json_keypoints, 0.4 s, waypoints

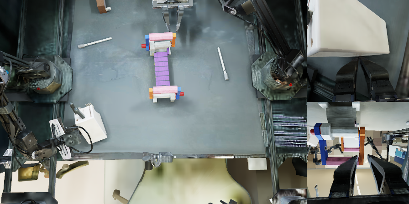R 164 -46 124, -94 -3 -35, 4 -100 -4, 21. L -210 323 34, 38 -50 -78, -92 -30 -25, 0. Camera -291 28 1039, 18 1 -98, -1 -100 -1
{"right": {"points": [276.9, -42.4, 165.9, 163.5, -25.2, 125.1, 165.3, -66.3, 123.5]}, "left": {"points": [-255.1, 382.6, 127.4, -219.0, 319.8, 31.2, -200.6, 325.7, 36.3]}}

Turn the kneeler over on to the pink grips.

{"right": {"points": [276.8, -42.4, 165.9, 163.3, -25.2, 125.2, 165.2, -66.3, 123.5]}, "left": {"points": [-251.3, 376.0, 129.7, -217.6, 312.3, 33.2, -199.0, 317.8, 38.1]}}
